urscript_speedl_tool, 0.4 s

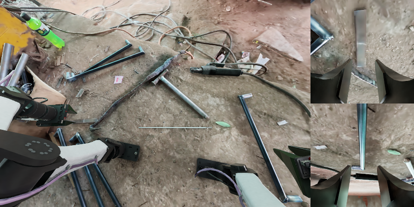R 384 433 -45, -5 98 20, -99 -1 -17, 46. L -461 478 93, -24 97 -1, -5 -1 100, 40. Camera 551, -11 95 30, 99 11 0

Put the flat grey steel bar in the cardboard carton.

speedl(in_tool([0.000, 0.000, 0.000, 0.00, 0.00, 0.00]), a=5) # right
rq_move(121) # right
speedl(in_tool([0.002, 0.000, -0.001, -0.01, 0.00, 0.00]), a=5) # left
rq_move(135) # left
